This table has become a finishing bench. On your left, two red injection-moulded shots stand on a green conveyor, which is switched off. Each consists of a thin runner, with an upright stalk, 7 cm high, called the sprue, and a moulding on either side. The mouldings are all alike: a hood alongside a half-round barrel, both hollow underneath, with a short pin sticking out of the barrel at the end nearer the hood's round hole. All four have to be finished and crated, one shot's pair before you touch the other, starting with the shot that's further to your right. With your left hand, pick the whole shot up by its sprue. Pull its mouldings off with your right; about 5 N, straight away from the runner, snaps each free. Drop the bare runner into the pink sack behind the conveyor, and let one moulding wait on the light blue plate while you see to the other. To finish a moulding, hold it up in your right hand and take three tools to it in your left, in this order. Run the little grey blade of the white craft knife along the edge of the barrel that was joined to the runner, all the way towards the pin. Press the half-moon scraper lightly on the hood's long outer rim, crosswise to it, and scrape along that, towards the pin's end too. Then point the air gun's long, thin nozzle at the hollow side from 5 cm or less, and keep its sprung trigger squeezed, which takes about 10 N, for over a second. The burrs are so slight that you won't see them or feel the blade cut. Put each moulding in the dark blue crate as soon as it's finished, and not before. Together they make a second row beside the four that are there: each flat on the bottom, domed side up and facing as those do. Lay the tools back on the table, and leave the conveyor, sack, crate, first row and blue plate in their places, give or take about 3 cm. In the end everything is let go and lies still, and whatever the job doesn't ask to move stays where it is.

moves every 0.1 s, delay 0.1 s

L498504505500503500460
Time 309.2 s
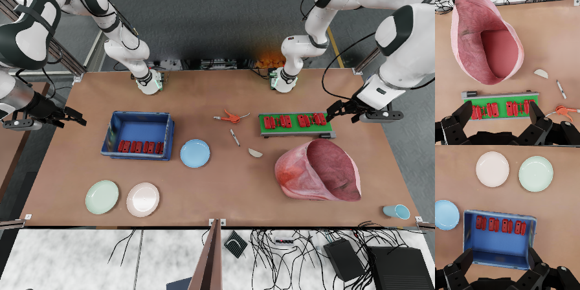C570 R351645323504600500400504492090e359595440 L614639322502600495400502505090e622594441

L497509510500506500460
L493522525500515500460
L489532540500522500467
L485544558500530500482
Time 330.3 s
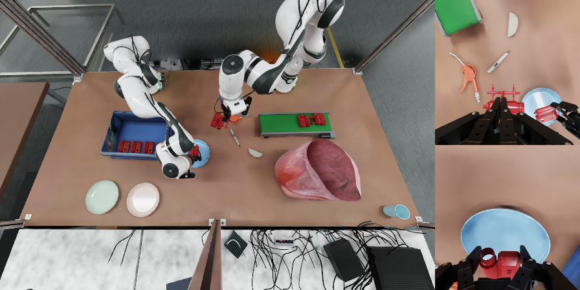C570 R458747318508591542401512494066e394659392 L510687353501600500468501405004e594602436

L496500501
L498500501
hold
hold
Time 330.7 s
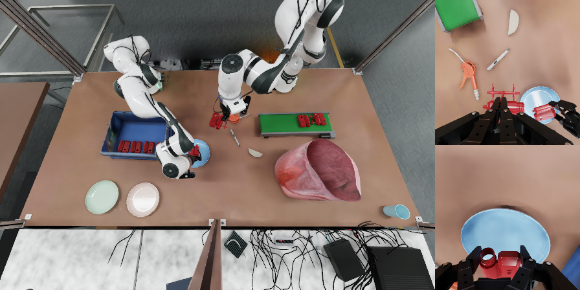C570 R458747318508591542401512494066e394659392 L509686353500600500469500405004e594602436

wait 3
R500503501
R500506501
R500515501499499499490
R501523500
R501530499499498498490
R501533497498498497490
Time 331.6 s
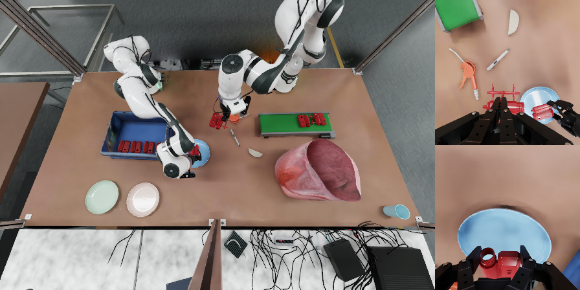C570 R457751319508590543401512493066e394660392 L509687353500600500469500405004e594602436

R502529495498499497490
R502524494498500498490
R502516494
R502510493498500498490
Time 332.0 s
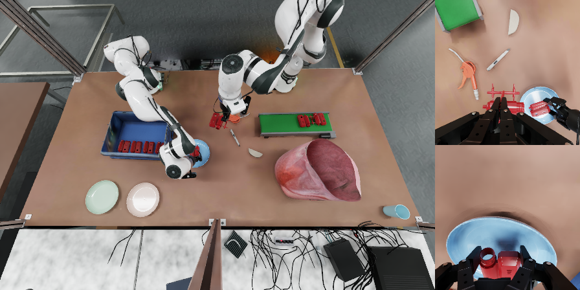C570 R457758320508590543401513491066e394663392 L509687353500600500469500405004e594602436

R502506492497500498490
R503504491497501498490
R502504492497501498514
R502504493498501499514
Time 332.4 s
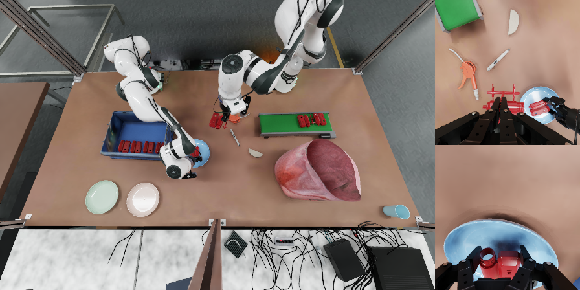C570 R457759320508590542401513491066e394664391 L509687353500600500469500405004e594602436

R502504494498501499514
R501503495499501499509
R501503496
R500502498
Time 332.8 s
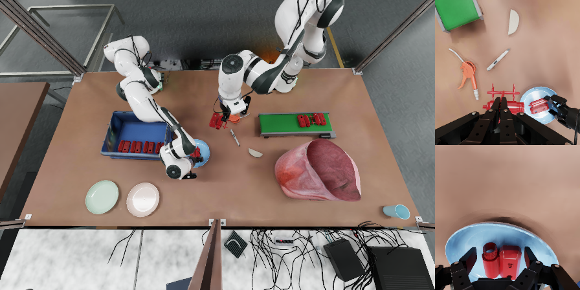C570 R457760319509591541401514491080e394664391 L509687353500600500469500405004e594602436

R500501498
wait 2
R502499499
R502499500
R502496500
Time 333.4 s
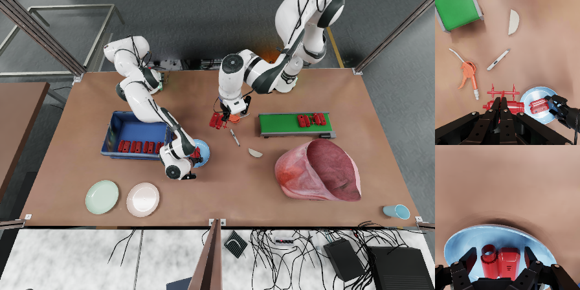C570 R457760318509591541401514492080e394664391 L509687353500600500469500405004e594602437

R501494501
R502480502501501500500
R502466504501503501500
R504443510503507502500
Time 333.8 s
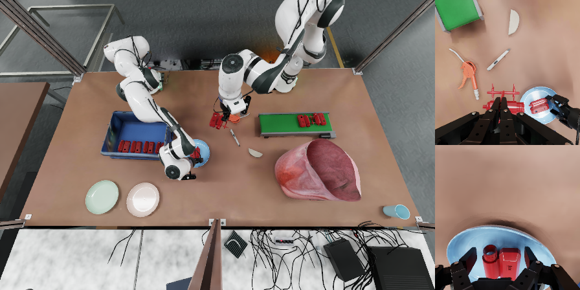C570 R458758317510591540401514492080e394663391 L509687354500600500469500405004e594602437

R505424516504511504500
R508409526506514505500
R510404535507516505500
R514405544508517505500
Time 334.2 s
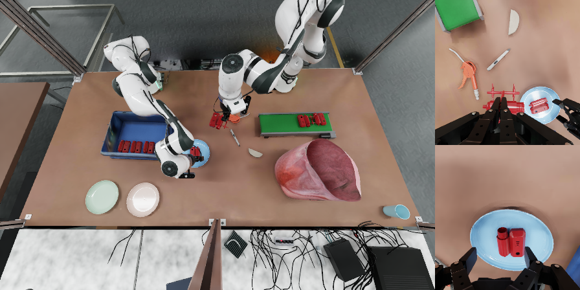C570 R461739317511592538401512500080e394654393 L509687354500600500469500405004e594602437

R517410549509518506500
R522416554509518506500
R527422556509518506500
R536432556508516506500
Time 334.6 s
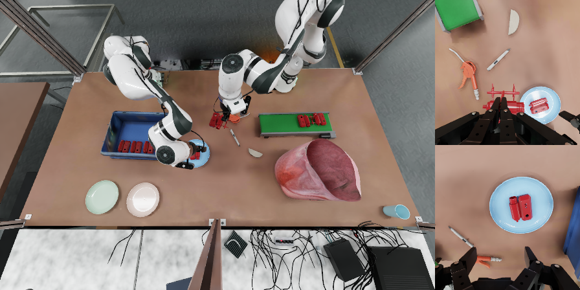C570 R469709327515590541402507519080e394638399 L509687354500600500469500405004e594602437

R543439556507515505500
R547457549506511504500
R549470542505508503500
R538485530505505502500
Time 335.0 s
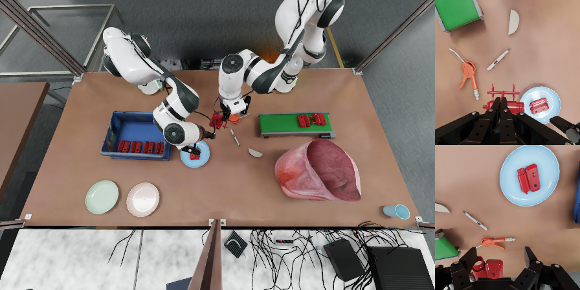C570 R482695339516590541404504528080e397631405 L509687354500600500469500405004e594602437

R529493519505504501500
R516498510505504500500
R508499505505504500500
R504498505504503500500
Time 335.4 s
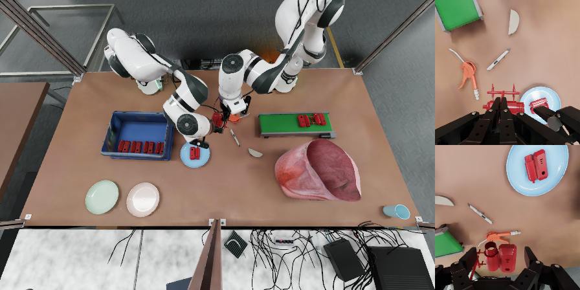C570 R490694343515590541405502530080e401634406 L509687353500600500469500405004e594602437

R503495507504503500500
R503494508504503500500
R503494509504503500500
R502495508503502500500
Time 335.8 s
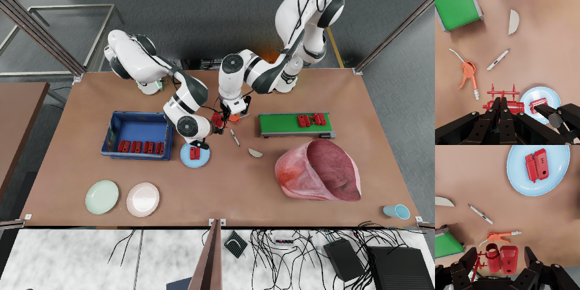C570 R490693343516589542405502531080e401635405 L509687353500600500469500405004e594602437

R501497505
R500498503
hold
hold
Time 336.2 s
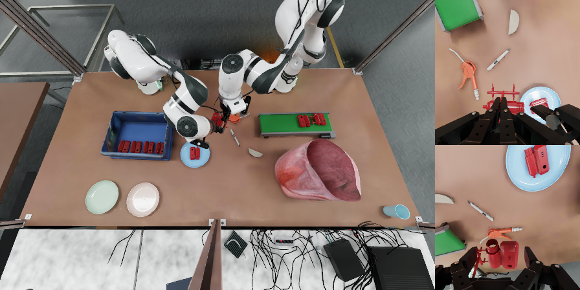C570 R491692345517588544405502532080e401635405 L509687353500600500469500405004e594602437

hold
hold
R499501501
R500502503
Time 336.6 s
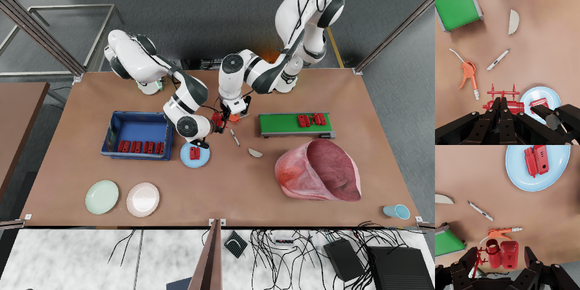C570 R491693345516588544405501532080e402635405 L509687353500600500469500405004e594602437

R501507505
R501512508
R502518510500500501500
R502522512
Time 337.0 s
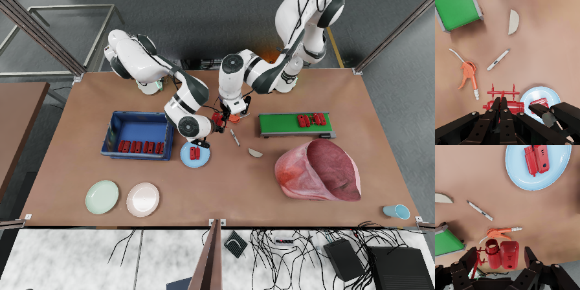C570 R492695346516588545405501532080e402634406 L509687353500600500469500405004e594602437

R502521511
R501519510
R499514508
R498510506
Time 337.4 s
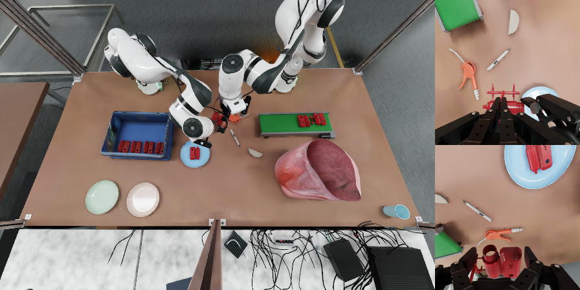C570 R493700349515588546405499532080e402633407 L509687353500600500469500405004e594602437

R498506504
R498504503
R498503502
R499503501
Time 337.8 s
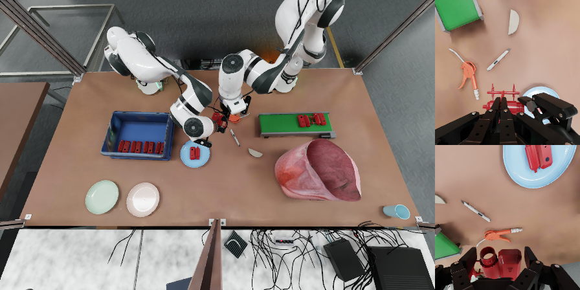C570 R493701350515588546405499533080e401632407 L509687353500600500469500405004e594602437

R499503501
R499502501
R498502502
R497502502
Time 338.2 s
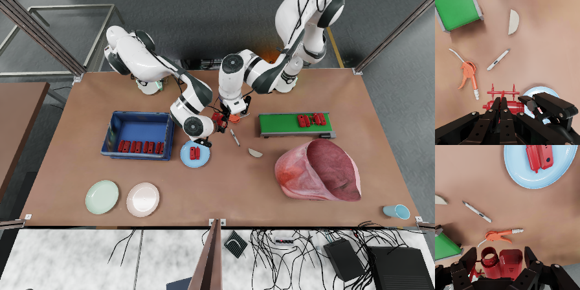C570 R493701350515588544406500533080e401630408 L509687353500600500469500405004e594602437

R497502502
R498502501
hold
hold
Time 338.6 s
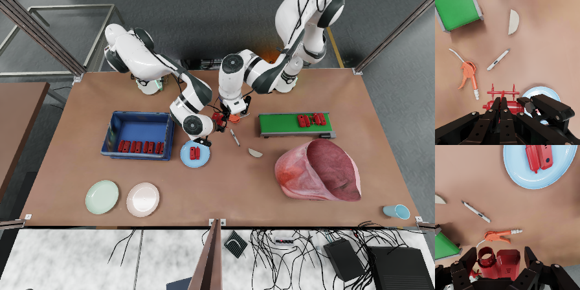C570 R492702351515588544405500532080e400629409 L509687353500600500469500405004e594602437

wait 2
R502499499
R502499500
R502499499501500499460
R502500499501500499460
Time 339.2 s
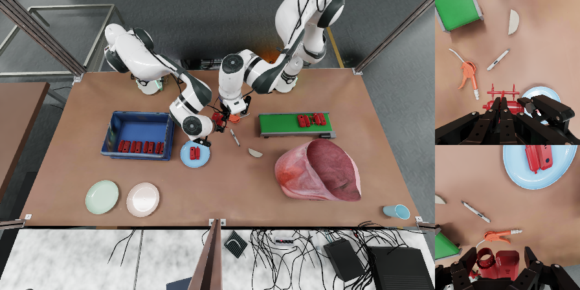C570 R492702350515588544405500532079e400629409 L509687353500600500469500405004e594602437

R501500499501500500460
R501500500501500500460
R501500500501500500460
R501500500501500500460
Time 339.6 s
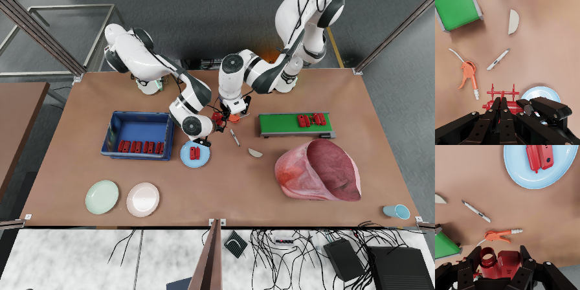C570 R492702350516588544405501532066e400629408 L509687353500600500469500405004e594602437

hold
hold
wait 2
R500501500
R499501500
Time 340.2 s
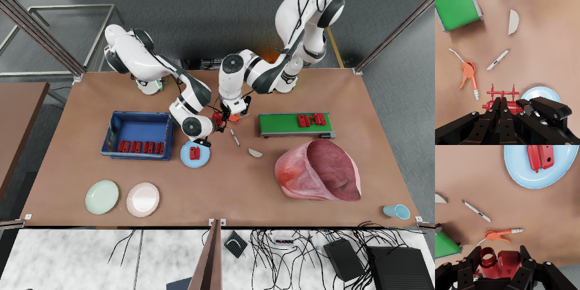C570 R492702350516588545405501532066e400629408 L509687353500600500469500405004e594602436

R496501501
R494501502
R492501503
R489501504
R484501506
R480501508
R473502510499498500490 L503496498500502499496
